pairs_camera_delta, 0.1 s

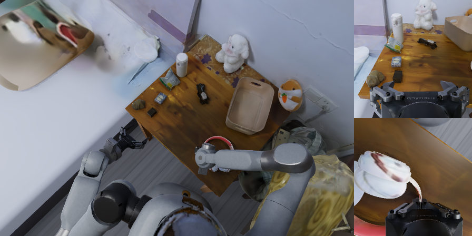R 140 175 1271, 3 1 100, -98 -20 3, 2. L -177 65 1132, 51 -41 76, 78 58 -22, 102. Camera 1268, 0 -33 -94

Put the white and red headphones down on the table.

R: position x=+0 y=+0 z=+0 rotation rx=-0.1 ry=+0.1 rz=+0.1 grip=-2
